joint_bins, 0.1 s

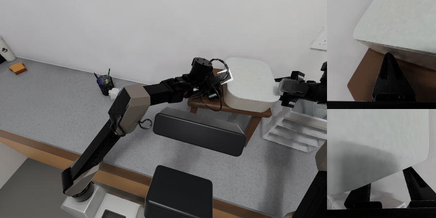R joints -7 121 -129 47 42 -95, 515 -277 299, 55 63 -54, 70 0 71, 53. L joints -45 132 -124 2 6 37, 494 -83 304, 77 -59 -24, -60 -55 -58, 0. Camera -46 -6 733, 59 19 -78, 30 -95 0

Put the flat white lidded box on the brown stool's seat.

126 128 128 128 130 128 132 128 126 131 127 128 128 0
